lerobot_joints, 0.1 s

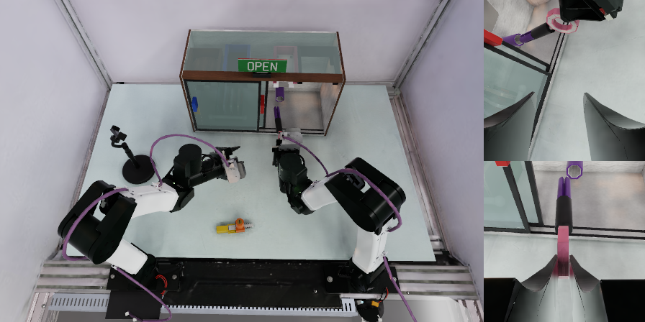R joints 40 108 36 65 37 4, 401 -96 108, 100 5 -8, 5 -100 -1, 10. L joints -32 88 32 43 26 48, 331 39 141, 51 -84 -20, -70 -27 -66, 45. Camera -169 6 955, 51 2 -86, 2 -100 -2
{"right_j1.pos": 40.0, "right_j2.pos": 107.6, "right_j3.pos": 36.4, "right_j4.pos": 65.1, "right_j5.pos": 37.3, "right_j6.pos": 4.5, "right_grip.pos": 11, "left_j1.pos": -32.2, "left_j2.pos": 87.7, "left_j3.pos": 31.8, "left_j4.pos": 42.5, "left_j5.pos": 26.4, "left_j6.pos": 47.8, "left_grip.pos": 53}

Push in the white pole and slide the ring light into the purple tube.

{"right_j1.pos": 41.7, "right_j2.pos": 118.1, "right_j3.pos": 37.3, "right_j4.pos": 82.9, "right_j5.pos": 44.1, "right_j6.pos": 0.5, "right_grip.pos": 0, "left_j1.pos": -32.4, "left_j2.pos": 87.6, "left_j3.pos": 31.6, "left_j4.pos": 42.4, "left_j5.pos": 26.4, "left_j6.pos": 47.8, "left_grip.pos": 53}
